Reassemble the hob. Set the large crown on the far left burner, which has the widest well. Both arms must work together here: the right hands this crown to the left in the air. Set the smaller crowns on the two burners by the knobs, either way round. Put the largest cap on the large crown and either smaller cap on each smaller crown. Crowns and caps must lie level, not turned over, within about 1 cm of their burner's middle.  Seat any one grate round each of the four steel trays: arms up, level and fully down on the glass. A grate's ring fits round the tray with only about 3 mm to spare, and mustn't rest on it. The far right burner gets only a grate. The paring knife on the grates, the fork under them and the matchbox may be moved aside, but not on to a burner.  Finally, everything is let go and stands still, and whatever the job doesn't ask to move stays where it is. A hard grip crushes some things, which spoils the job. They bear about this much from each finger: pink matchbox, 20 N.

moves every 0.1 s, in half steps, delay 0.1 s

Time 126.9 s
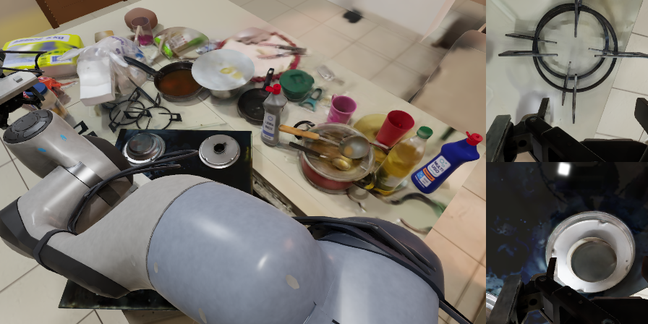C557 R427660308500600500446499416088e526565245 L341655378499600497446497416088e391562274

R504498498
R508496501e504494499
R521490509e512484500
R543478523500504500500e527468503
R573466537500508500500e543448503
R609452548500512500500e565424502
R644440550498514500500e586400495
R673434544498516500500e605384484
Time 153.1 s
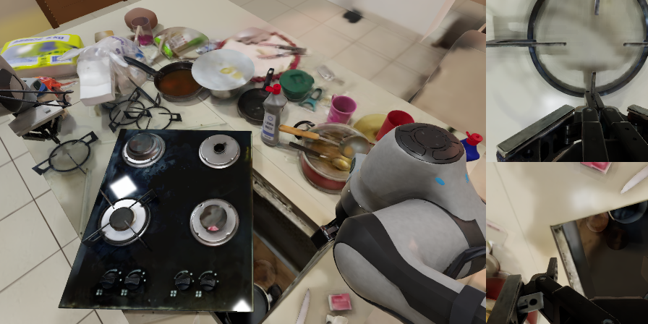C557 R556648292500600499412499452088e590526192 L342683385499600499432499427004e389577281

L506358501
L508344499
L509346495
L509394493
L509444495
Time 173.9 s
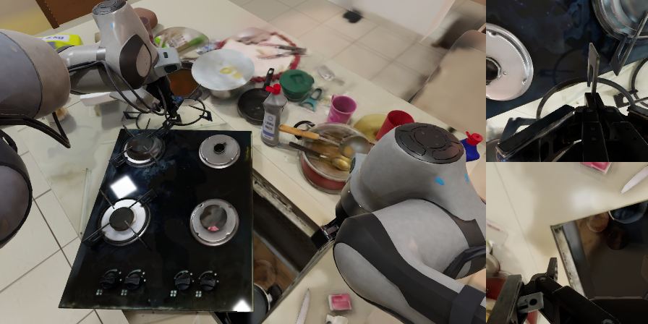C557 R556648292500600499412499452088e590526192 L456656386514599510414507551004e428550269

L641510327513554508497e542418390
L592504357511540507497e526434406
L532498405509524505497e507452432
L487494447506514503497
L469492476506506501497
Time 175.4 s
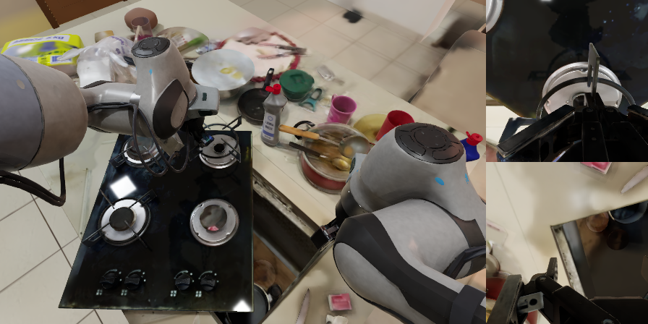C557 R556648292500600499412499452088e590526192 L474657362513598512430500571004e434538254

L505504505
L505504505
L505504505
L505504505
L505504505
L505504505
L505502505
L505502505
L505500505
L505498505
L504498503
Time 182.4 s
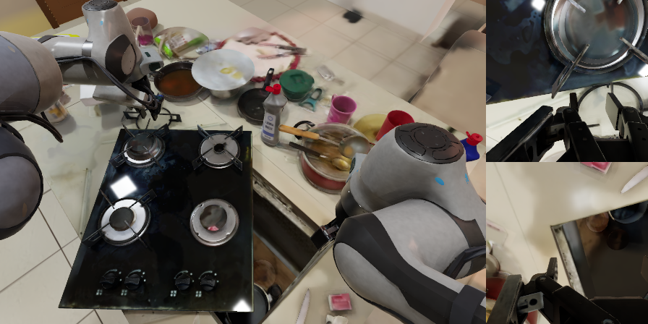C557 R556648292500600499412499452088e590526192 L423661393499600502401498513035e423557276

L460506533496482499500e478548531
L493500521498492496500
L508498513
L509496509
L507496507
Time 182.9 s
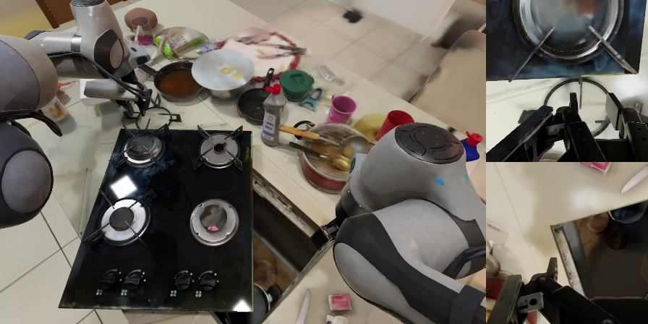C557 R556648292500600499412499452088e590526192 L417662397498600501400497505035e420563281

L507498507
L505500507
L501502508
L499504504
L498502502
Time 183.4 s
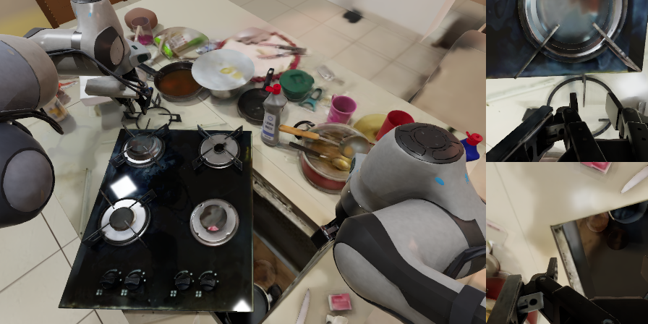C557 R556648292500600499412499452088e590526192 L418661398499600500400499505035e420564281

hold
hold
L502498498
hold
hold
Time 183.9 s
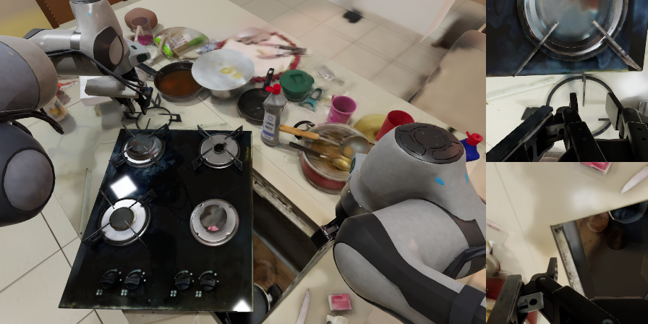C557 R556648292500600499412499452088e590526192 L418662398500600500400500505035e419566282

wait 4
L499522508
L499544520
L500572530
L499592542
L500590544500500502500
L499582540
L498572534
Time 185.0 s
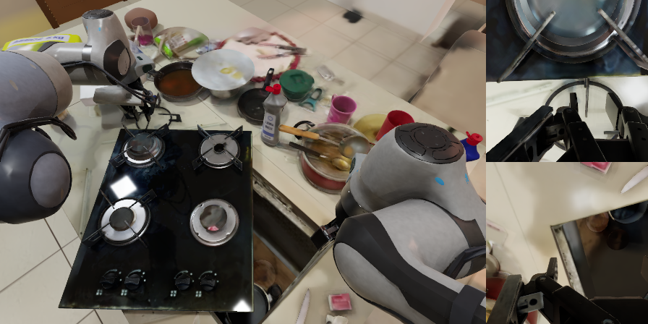C557 R556648292500600499412499452088e590526192 L418675400499600497400500505035e419574286

L499558526
L499546522
L500528516
L500516512
L500506512
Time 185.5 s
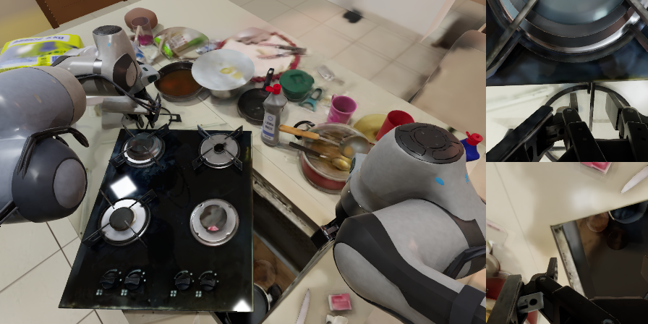C557 R556648292500600499412499452088e590526192 L418683402499600497400500505035e419581289

L500502512
L499502510
L499502510
L499502510
L501504508
L501504504502500502465
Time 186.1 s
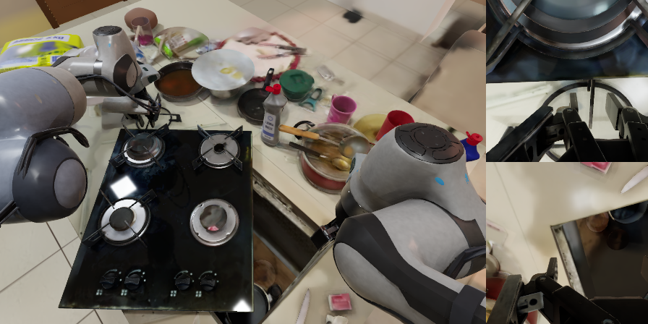C557 R556648292500600499412499452088e590526192 L418683403499600499400499505035e419581289

L500506502502500502465
L500504500500500502467
L498504498500500500483
L498502496
L498502498
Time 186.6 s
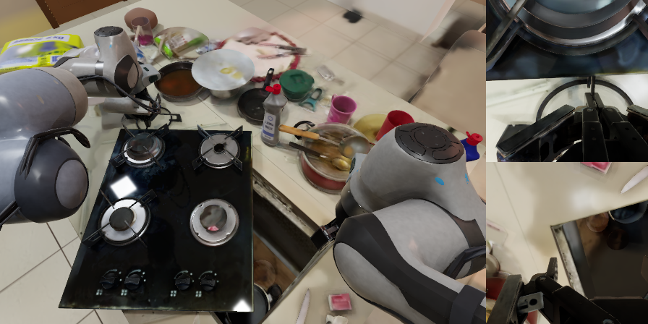C557 R556648292500600499412499452088e590526192 L418683403499600499400499505003e419581289

L498502496
L498502498
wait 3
L499502504504496499497
L498500512506492501497
L497498521510486501497
L499496526512484502497
L502492534514482502497
L505488540514480502497
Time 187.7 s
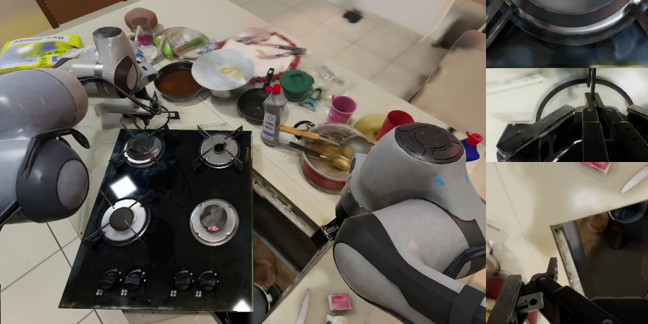C557 R556648292500600499412499452088e590526192 L416683407497600505400497499003e420581289

L508472533510482501497
L512458527506486499497
L513442523502490498497
L514428518500492498497
L515420510498492496497
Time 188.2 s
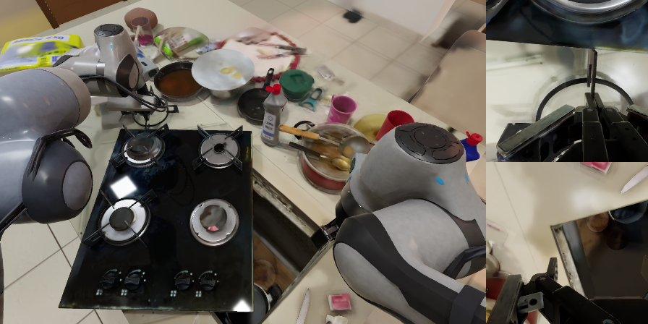C557 R556648292500600499412499452088e590526192 L416679410495600508400496491003e421581289

L516416502498494496497
L517410494495496495497
L518406486493496495497
L520398481491498493497
L521394477491498493497
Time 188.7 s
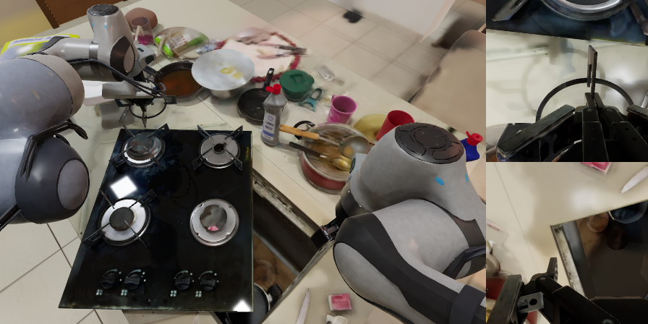C557 R556648292500600499412499452088e590526192 L417668409495600505401496490003e421578288

L520418483495498493497
L519444490497498492497
L519466493497498492497
L519480493497498492497
L520482495497498492497
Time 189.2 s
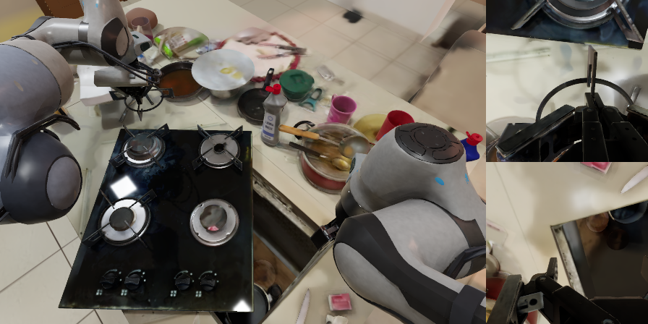C557 R556648292500600499412499452088e590526192 L417659407495600503401496490003e421574287

L520482497499498492497
L516480500499500494497
L512482500
L506486501
L504492499
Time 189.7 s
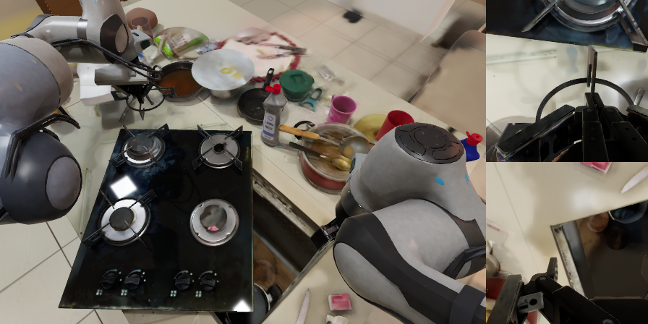C557 R556648292500600499412499452088e590526192 L420657407498600502401498489003e421574287

hold
hold
L498504498
L498504498
L498504498
L498504498
L498504498
L498504498
L498504500
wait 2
L504502499e502498498
L515498494500504500497e505488495
L532494486500508500497e513476488
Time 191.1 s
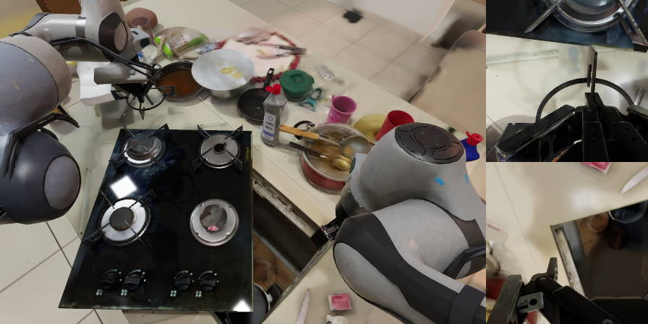C557 R556648292500600499412499452088e590526192 L420657407499600502401499489003e421573286

L551486475500512500497e520458479
L572478461500518502497e528436466
L588470444502522502497e536416453
L601466426502526502497e540400438
L607464404500530502497e541388424
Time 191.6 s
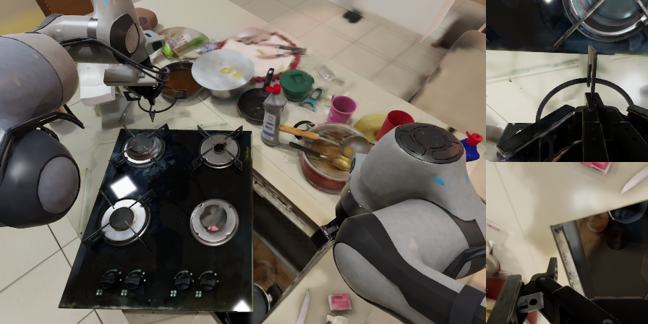C557 R556648292500600499412499452088e590526192 L434656402501600502400501501003e425567282

L610466383500534502497e539382410
L607468363500536502497e535378399
L605472345502536502497e530378385
L599478328502538502497e522382374
L589482315502538502497e513386365
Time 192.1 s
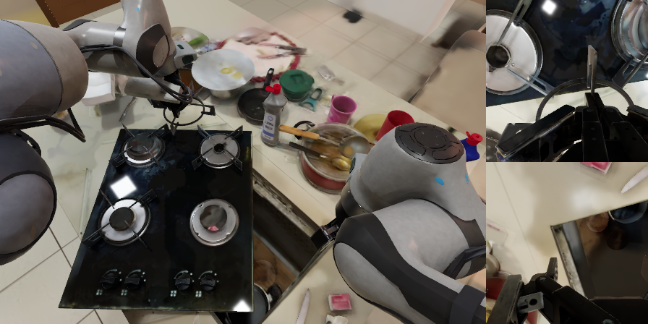C557 R556648292500600499412499452088e590526192 L457652381501600500403501524003e432550268

L575488303502540500497e504394358
L563492298502540500497e493404356
L548496296504540499497e485414353
L536500298504538499497e475426354
L525504303504536499497e468436359
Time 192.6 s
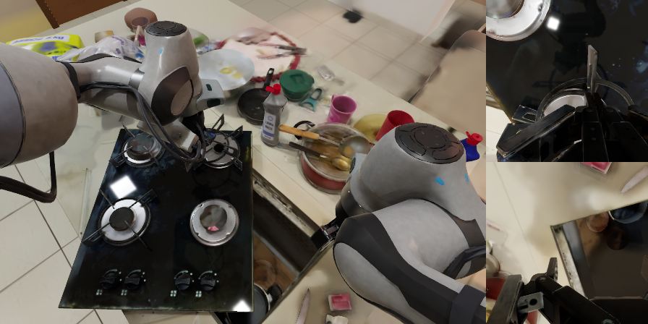C557 R556648292500600499412499452088e590526192 L473653345500600498413501549003e433535247

L512508313506534499497e462448366
L502508328506532497497e458458374
L496508347506528497497e455466385
L491506370506524497497e457474399
L490504394508520497497e459482415
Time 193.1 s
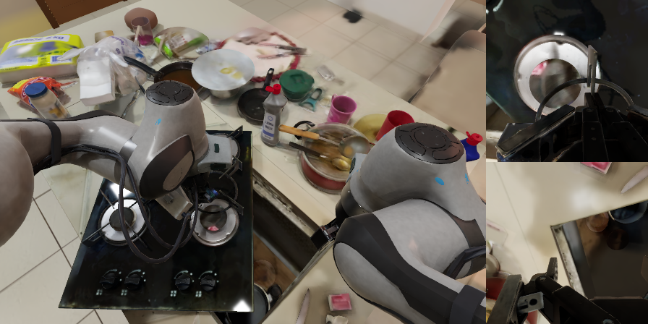C557 R556648292500600499412499452088e590526192 L475658313499600497425501566003e429527228

L494500422507516495497e465488430
L496494450507512495497e471492447
L499488476507506495497e479494464
L501484496505502495497
L506482503505502495497
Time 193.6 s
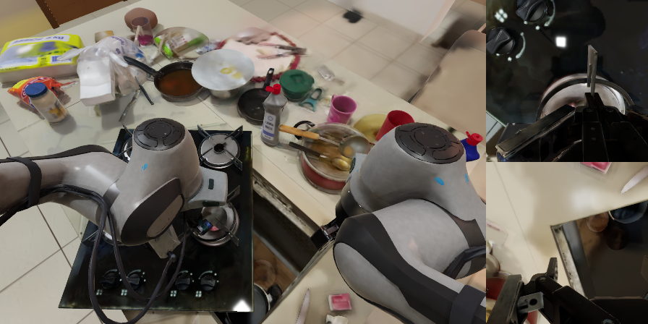C557 R556648292500600499412499452088e590526192 L473660301499600498430501571003e425525220

L507482507505500495497
L507482507505500495497
L507482507505500495497
L507484505
L504488501
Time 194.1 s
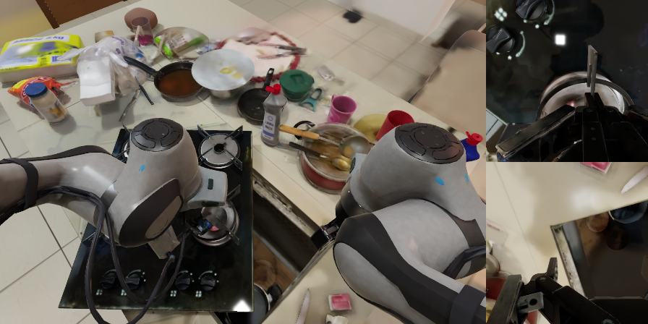C557 R556648292500600499412499452088e590526192 L474658302500600500430500571003e424525219

L502494500
hold
hold
hold
hold
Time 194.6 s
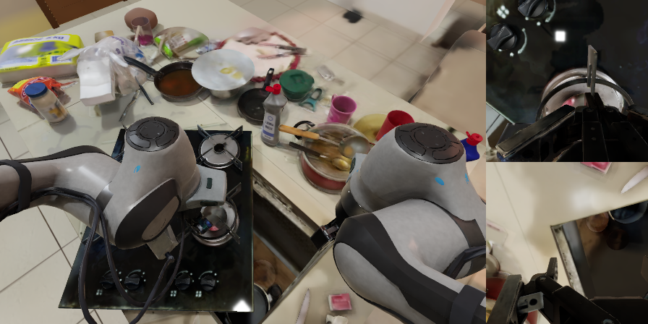C557 R556648292500600499412499452088e590526192 L474657302501600500430500571003e424525218

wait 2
L504530503
L507558505
L507570505
L507574505
L505564505
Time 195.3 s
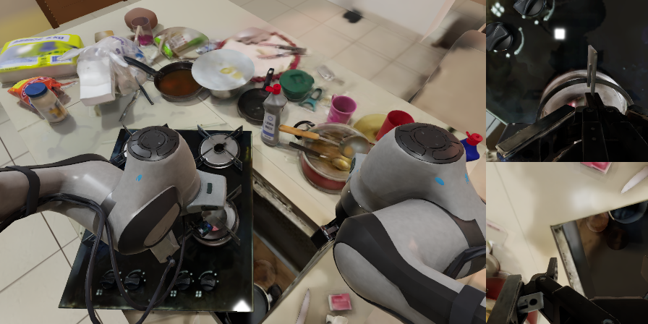C557 R556648292500600499412499452088e590526192 L474664302502600501430500571003e425526221

L505552507
L505534505
L505520505
L505510505
L504508503
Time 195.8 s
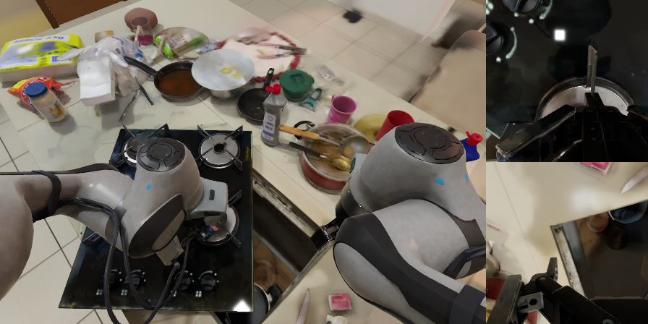C557 R556648292500600499412499452088e590526192 L475669302501600501430500571003e428527226

L504508503
L504508503
L504508503498500500532
L504508503498500500532
L504508503500500500532
L502506504500500500518
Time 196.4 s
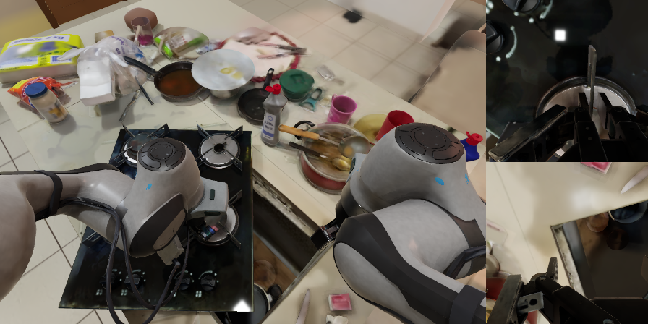C557 R556648292500600499412499452088e590526192 L475670303501600501430501571030e429527227

L502502502500500500505
hold
hold
hold
hold
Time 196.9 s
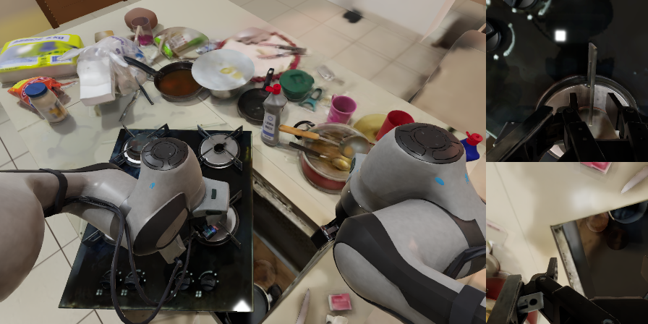C557 R556648292500600499412499452088e590526192 L475670303501600501430501571035e429527226

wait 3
L500470498
L498444496
L498404496500500500529
L495372493500500500529
L495360493500500500540
L493364491500500500538
L491408489500500502525
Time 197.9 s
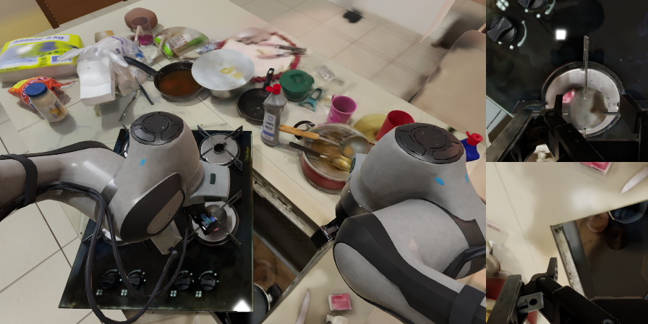C557 R556648292500600499412499452088e590526192 L476651304502600501430501571076e423525218

L491450491500500502512
L491484491
L491502493
L491506495
L491504495
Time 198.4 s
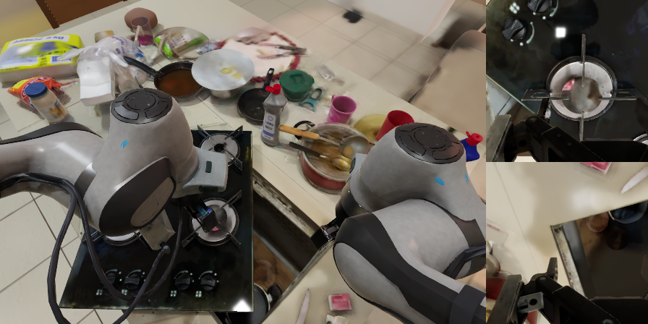C557 R556648292500600499412499452088e590526192 L476644303502600501430501572088e420525211

L492504497
L494504499
L494502501
L494502501
L496502501
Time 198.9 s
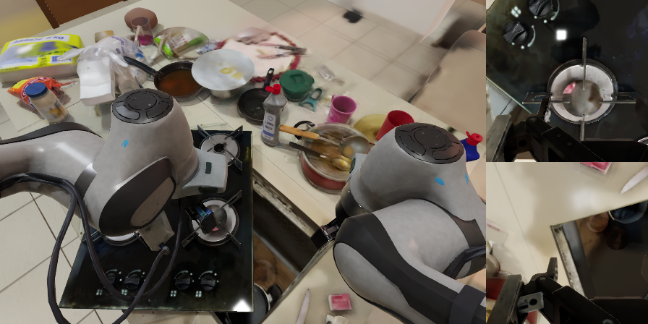C557 R556648292500600499412499452088e590526192 L475645302501600500430501572088e420525211

L496502502
L496502502
L496502502
L496500502
L496500502
L496500502
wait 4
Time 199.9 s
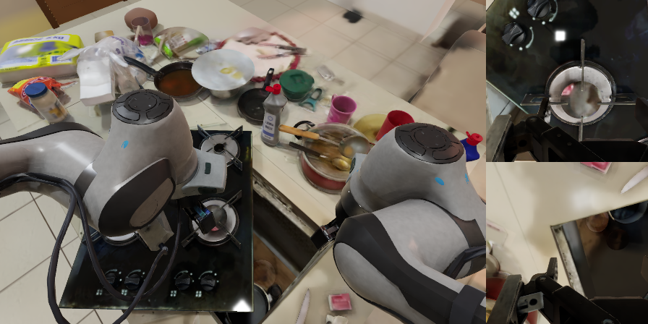C557 R556648292500600499412499452088e590526192 L475645303501600501430500571088e420525211

hold
hold
hold
hold
hold
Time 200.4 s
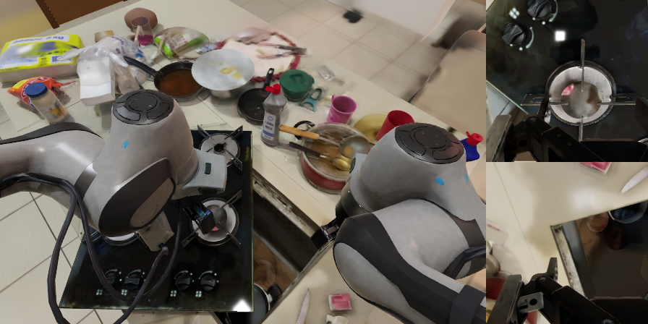C557 R556648292500600499412499452088e590526192 L475645303501600501430500571088e420525211

hold
hold
hold
hold
hold
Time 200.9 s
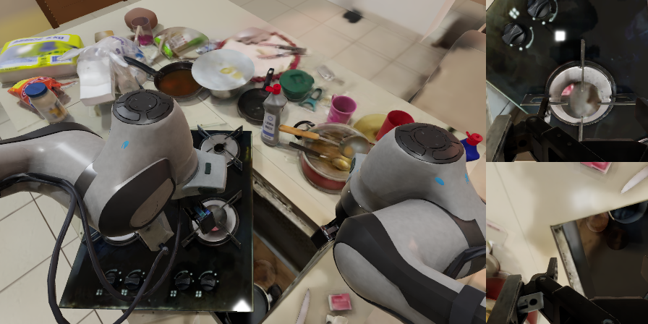C557 R556648292500600499412499452088e590526192 L475645303501600501430500571088e420525211

done
